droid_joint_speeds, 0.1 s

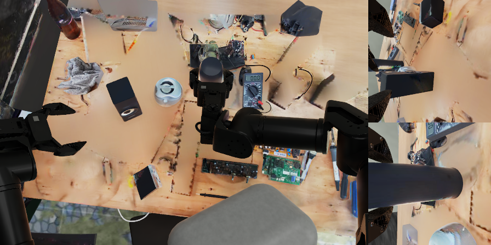R joints -53 -27 94 -87 89 13 71, 561 -115 144, 77 -20 -61, 25 97 -1, 73. L joints -14 36 2 -83 170 -11 89, 444 289 192, 11 -70 -70, 98 21 -5, 92. Camera 164 49 1202, 23 -5 -97, -20 -98 0

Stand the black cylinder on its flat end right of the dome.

[0.03, 0.03, 0.01, 0.08, 0.01, 0.02, -0.05, 0.47, 0.00, 0.00, 0.00, 0.00, 0.00, 0.00, 0.00, 0.00]
